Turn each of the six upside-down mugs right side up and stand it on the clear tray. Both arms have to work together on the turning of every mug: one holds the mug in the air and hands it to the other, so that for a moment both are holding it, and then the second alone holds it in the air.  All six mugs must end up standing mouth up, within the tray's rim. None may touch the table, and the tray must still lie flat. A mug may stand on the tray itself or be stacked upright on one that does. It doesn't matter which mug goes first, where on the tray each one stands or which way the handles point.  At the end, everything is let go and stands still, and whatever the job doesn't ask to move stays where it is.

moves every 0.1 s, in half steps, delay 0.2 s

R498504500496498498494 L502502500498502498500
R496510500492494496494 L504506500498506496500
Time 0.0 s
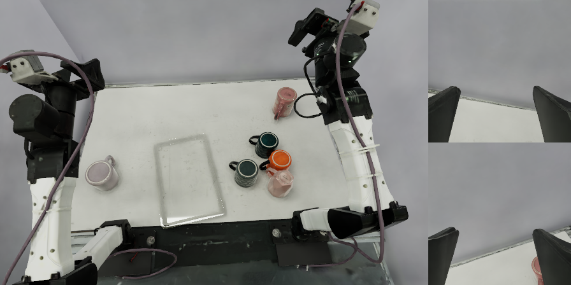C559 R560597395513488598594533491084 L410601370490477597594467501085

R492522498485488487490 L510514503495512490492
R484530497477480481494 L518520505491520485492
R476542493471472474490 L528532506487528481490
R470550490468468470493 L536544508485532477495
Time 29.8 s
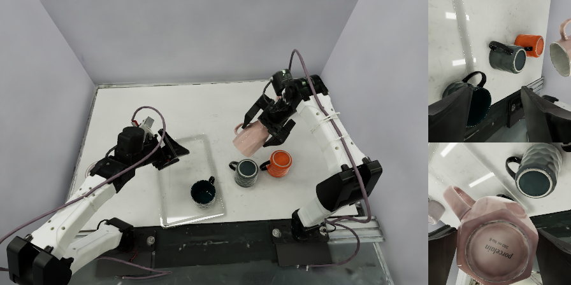C559 R523669361462592513571538441082 L465679350561550561556418511057

R398414541478514571490 L520444541511502443500
R416418530487510559490 L520452531510506455500
R422416526489508559490 L522460529508506458500
R428414526493506558490 L525466527508504462500
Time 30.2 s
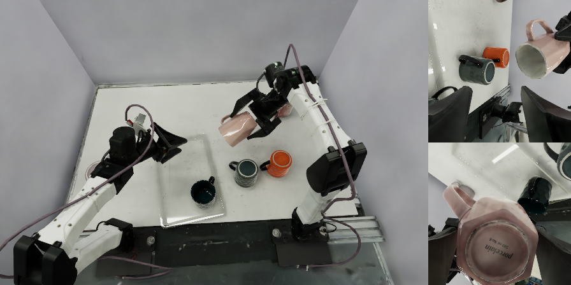C559 R513667367447585506557541429082 L466672356568531567534406509057

R430412526493506558490 L523474525508504464500
R441418523497502552490 L519482521506504472500
R445418517497502550490 L517482519505504474500
R449416513499500550490 L517482517507504476500
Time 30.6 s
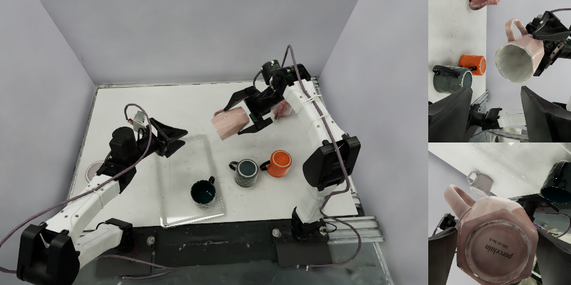C559 R508666370438579503549541423082 L467669360569520569521402508057

R451416511499500550490 L517488515505502478500
R453420509497498550490 L517494513505502480500
R458426508498498546490 L519496511505504482500
R460432506496496544490 L517496513505502482500
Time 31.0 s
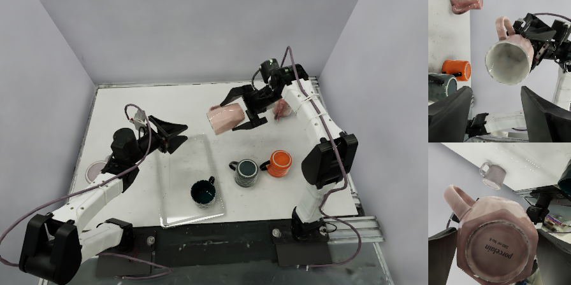C559 R505663373431573504541544420082 L469666363570511571510401506057

R462436504496496544490 L517498513505502484500
R466438498498494540490 L516502507503502488500
R472440496500494536490 L512504503502504494500
R476440493502492532490 L508506500
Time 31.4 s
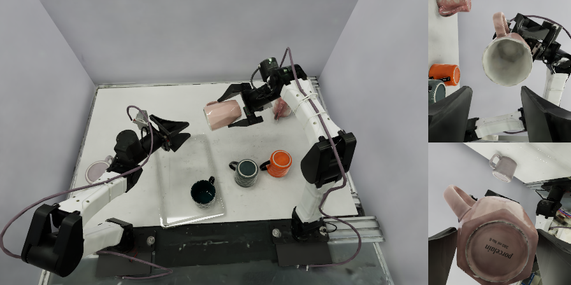C559 R502663375427568504536543417082 L470664365570504572502400504057

R478440491504492532490 L508512500
R479442489502490530490 L508514500
R479442489504490530490 L508516500
R481438489504490530490 L508516500
